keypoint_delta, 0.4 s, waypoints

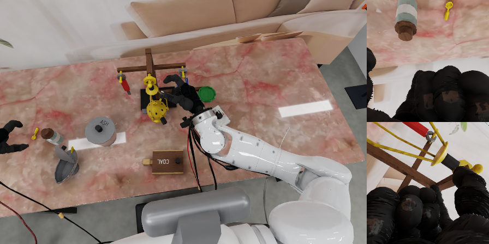R -66 637 415, -95 -25 16, -16 -3 -99, 35, tips 7 -122 201, 6 -171 200, 8 -122 130, 21 -121 123, 31 -118 111. L -593 732 264, 47 83 31, -43 -9 90, 66, tips -28 103 193, -24 186 197, -1 122 125, 9 123 120, 18 125 100. Camera 914, 0 91 41, 100 0 0

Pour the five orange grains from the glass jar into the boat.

R500500500500500504499500496t500500500i500500500l500500500 L479548488507469531543458542t499499500i499501500r500500500l500500500
